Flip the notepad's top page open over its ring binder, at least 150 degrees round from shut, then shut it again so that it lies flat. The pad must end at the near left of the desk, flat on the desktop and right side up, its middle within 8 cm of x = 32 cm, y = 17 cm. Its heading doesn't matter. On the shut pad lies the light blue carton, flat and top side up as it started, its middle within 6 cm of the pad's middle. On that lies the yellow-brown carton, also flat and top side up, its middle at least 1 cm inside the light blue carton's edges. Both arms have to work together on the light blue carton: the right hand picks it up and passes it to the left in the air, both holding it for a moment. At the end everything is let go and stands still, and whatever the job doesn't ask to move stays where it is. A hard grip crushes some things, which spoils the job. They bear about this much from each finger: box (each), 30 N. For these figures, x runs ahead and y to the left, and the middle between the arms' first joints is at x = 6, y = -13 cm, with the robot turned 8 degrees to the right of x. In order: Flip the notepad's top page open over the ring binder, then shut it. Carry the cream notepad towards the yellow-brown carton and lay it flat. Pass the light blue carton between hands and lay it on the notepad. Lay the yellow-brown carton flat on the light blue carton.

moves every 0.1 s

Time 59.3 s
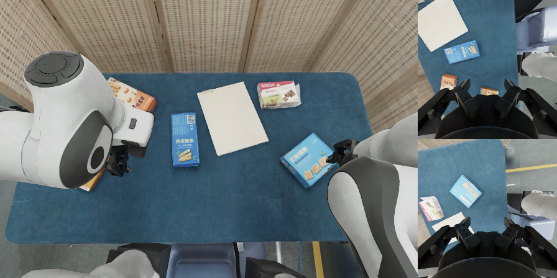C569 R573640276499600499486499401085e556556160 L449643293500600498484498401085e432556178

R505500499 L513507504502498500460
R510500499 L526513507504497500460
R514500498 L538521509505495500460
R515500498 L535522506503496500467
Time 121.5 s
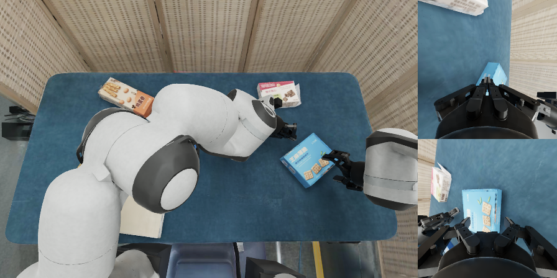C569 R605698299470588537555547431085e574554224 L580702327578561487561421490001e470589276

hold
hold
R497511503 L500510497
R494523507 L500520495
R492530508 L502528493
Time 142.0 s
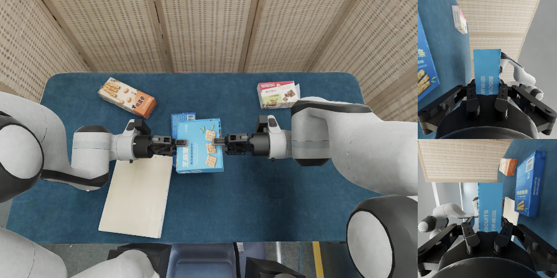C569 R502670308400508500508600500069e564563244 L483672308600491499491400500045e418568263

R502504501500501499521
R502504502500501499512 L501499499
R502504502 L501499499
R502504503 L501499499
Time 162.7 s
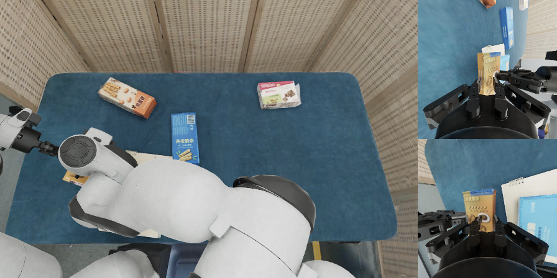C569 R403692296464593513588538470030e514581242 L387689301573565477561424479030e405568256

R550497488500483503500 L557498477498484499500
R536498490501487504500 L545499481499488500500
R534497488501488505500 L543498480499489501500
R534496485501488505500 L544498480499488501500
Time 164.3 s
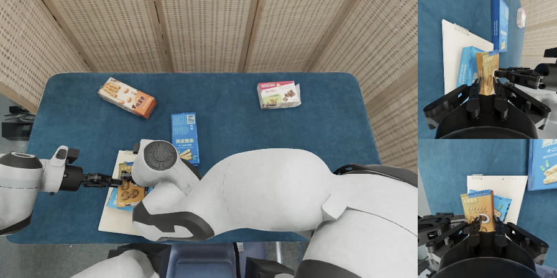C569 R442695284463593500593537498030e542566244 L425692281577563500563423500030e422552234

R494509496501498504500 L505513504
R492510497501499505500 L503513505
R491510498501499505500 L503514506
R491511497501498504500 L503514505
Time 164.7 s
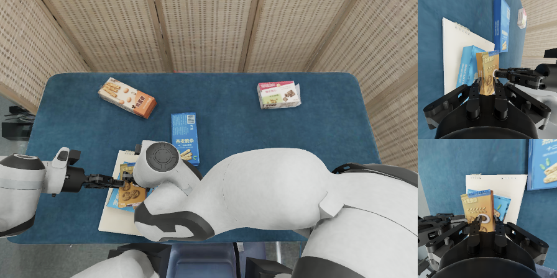C569 R443697284463593500593537497030e541567244 L426693281577564501564423501030e422552234

R493509497501498504500 L501513505
R494507497502498504500 L500511505
R497505498502498504500 L496509506
R500504498502498504500 L493507507
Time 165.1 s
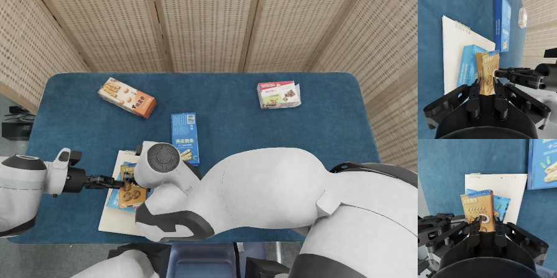C569 R443697283462593500593538498030e541567245 L426694281577564501564423501030e421552235

R503498498501498504500 L490502507
R506493498501499504500 L487497507
R509481497501499503500 L483484507
R512472496501499503500 L481472506
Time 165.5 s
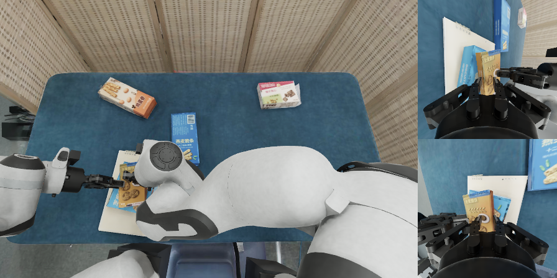C569 R443694284460592500591540497030e544566244 L425693281577563500563423500030e422552234

R517458495 L478455506
R523449494 L475441506
R524463493501498498500 L478452506
R523483493501498496500 L481468505500499503500
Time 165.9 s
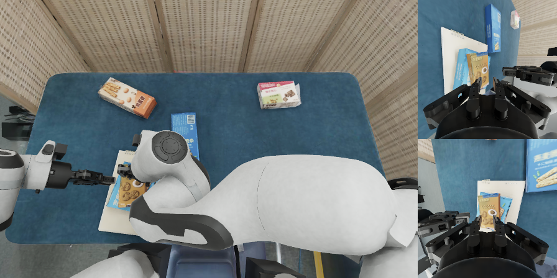C569 R444678285457590501590543497030e551560238 L422680282578562500562422499030e425550226

R520501491501498496500 L485484504499499503500
R516509490499497497500 L487495502498500503500
R514511491499498498500 L488500501498500503500
R513510493 L488500502498500503500
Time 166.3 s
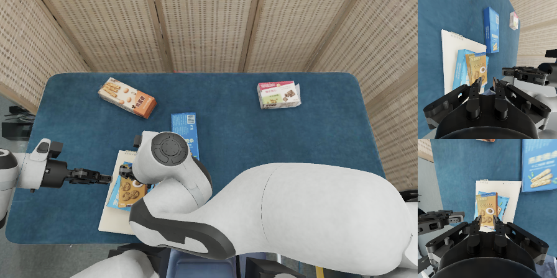C569 R446678284459591501591541498030e552558235 L421677282578563500563422499030e426549222

R510508495 L488500503
R506504497 L490499504
R502500499 L493500503
L497501502
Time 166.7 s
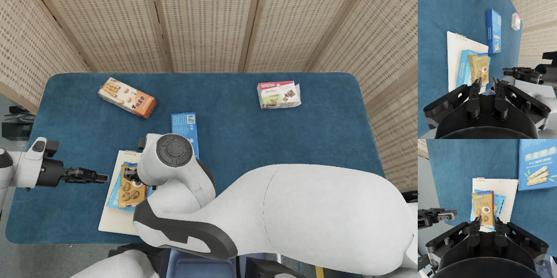C569 R448680283460592500592540499030e552558234 L419677282576564500564424500030e426549222

R499498501 L499502501
L501502501
L501502500
L501502500
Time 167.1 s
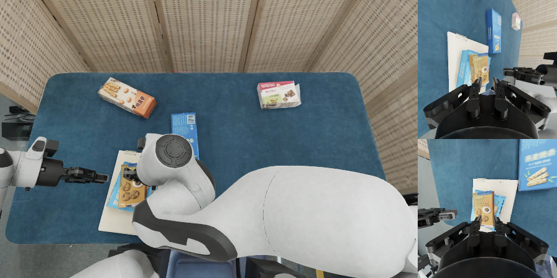C569 R448680283460592501592540499030e552558234 L419677282576564500564424500030e426549222

hold
hold
hold
hold
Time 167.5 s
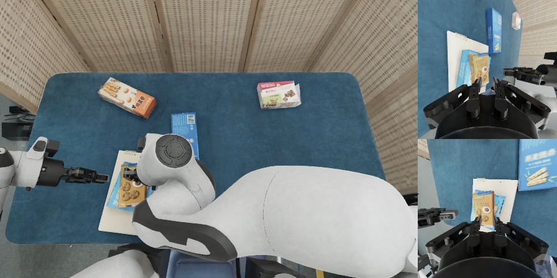C569 R448680283460592501592540499030e552557234 L419677282577564499564423500030e426549223

hold
hold
R512493503500500501540 L488491503501500500540
R524486505499500500540 L477483506501500500540
R536479507500499500540 L468474508500500499540
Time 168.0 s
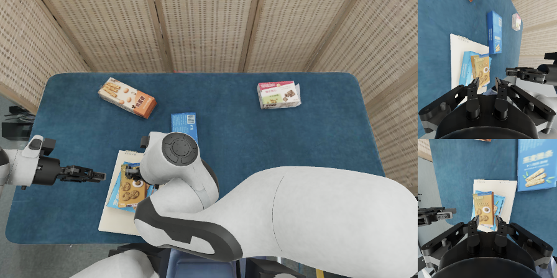C569 R451677284457590501590543498046e555557232 L415675284576565500565424499045e426549223

R544477508500499498540 L464469508500500499540
R534485504500499497535 L473477505499500499536
R522494499500498496526 L485486502499500498527
R509500495499498497518 L496494499499501498518
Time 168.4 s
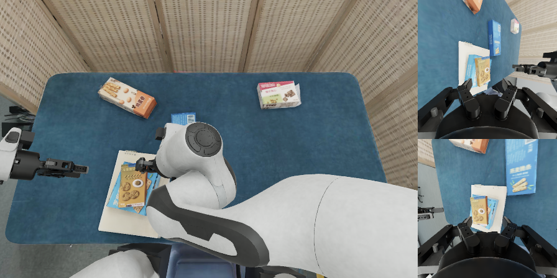C569 R460672287457590502590543498080e561554227 L407669286575566501566425499079e425549223

R503501493499498497509 L501498497498501498510
R501501494499498498500 L502499497
R502500496 L502498497
R502500498 L501497498
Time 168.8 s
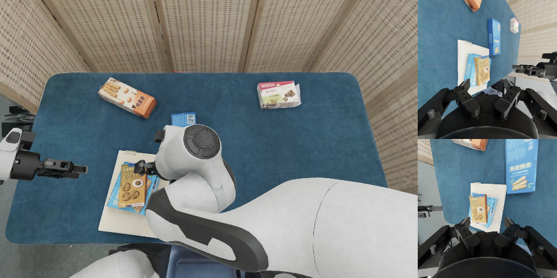C569 R460672285458591501591542499085e561553226 L407669285576565500565424500085e425549223

L500498499
hold
hold
hold
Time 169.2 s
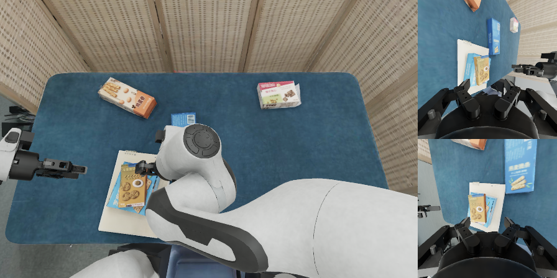C569 R461673285459591500591541500085e561553225 L407668285576564499564424500085e424549223

R499499501
R499499501
R499499501
R499499501
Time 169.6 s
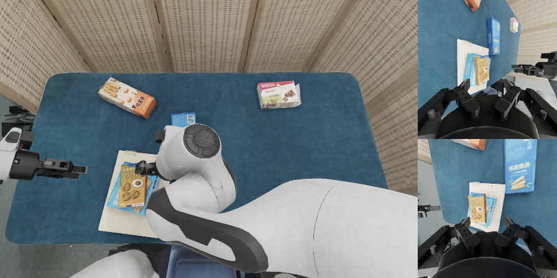C569 R461673285459591500591541500085e561553225 L407668285576564499564424500085e424549223

R499499501
R499499501
hold
hold
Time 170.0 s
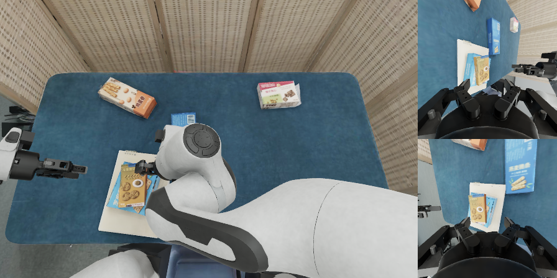C569 R461672286459591501591541500085e561553225 L407668285576564499564424500085e424549223

hold
hold
hold
hold
